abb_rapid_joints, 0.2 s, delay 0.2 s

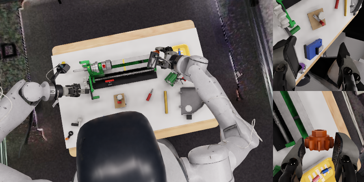R joints -73 -46 70 -98 -77 -39 28, 478 -218 168, 56 48 -68, 82 -41 39, 45. L joints 16 -35 11 -85 -34 -17 -44, 377 150 172, -4 -75 -66, -25 -63 74, 59. Camera 155 -49 1361, 14 -3 -99, -20 -98 0
T_ROB_R: MoveAbsJ [-73.0,-46.3,70.1,-98.2,-76.9,-39.1,28.3], vmax, fine, tool0;
T_ROB_R: g_MoveTo 44.7;
T_ROB_L: MoveAbsJ [15.8,-35.5,10.8,-84.6,-34.2,-17.1,-44.0], vmax, fine, tool0;
T_ROB_L: g_MoveTo 59.0;

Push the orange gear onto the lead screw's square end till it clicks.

T_ROB_R: MoveAbsJ [-79.3,-42.6,70.0,-107.5,-79.1,-38.2,22.6], vmax, fine, tool0;
T_ROB_R: g_MoveTo 0.0;
T_ROB_L: MoveAbsJ [14.5,-37.1,7.7,-91.6,-26.5,-15.4,-43.9], vmax, fine, tool0;
T_ROB_L: g_MoveTo 59.2;
